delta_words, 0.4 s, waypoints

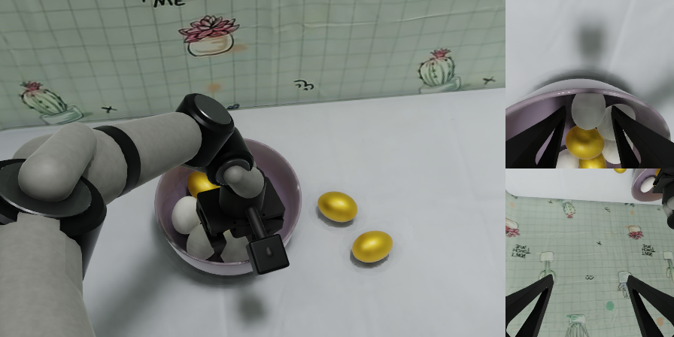R 274 448 315, -18 60 78, -98 -3 -21, 89. L -23 799 385, -9 98 -18, -92 -15 -36, 55. Camera 848, 0 84 54, 100 0 0

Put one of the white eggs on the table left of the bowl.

R close 1 L left 1 down 17 near 1 tipaway 1 close 19
